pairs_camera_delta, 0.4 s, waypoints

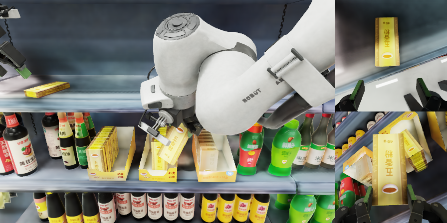R 41 49 596, 8 53 84, -81 -46 37, 56. L -436 -104 579, 17 60 78, 95 12 -29, 86. Camera 520, 0 -93 -37

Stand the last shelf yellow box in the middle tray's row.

R: position x=-42 y=+22 z=+28 rotation rx=+8.7 ry=-9.6 rz=-15.7 grip=-14 | L: position x=-2 y=-4 z=+10 rotation rx=+0.1 ry=-0.5 rz=+0.4 grip=-1
